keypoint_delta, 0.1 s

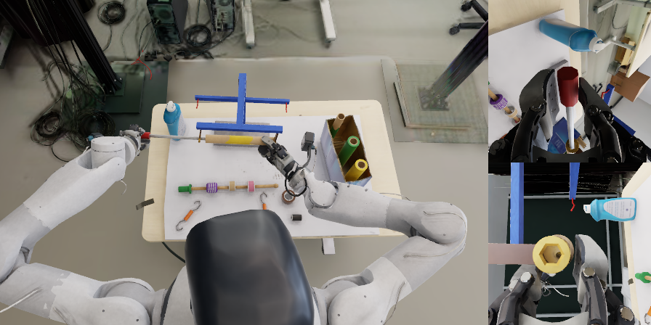R 70 947 480, -64 0 77, 0 100 0, 29. L -314 942 497, 4 74 67, 5 -67 74, 21. Camera 1213, 1 92 40, 100 -1 0

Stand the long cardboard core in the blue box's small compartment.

R501499500500527501500470501 L450497507496513489498503495
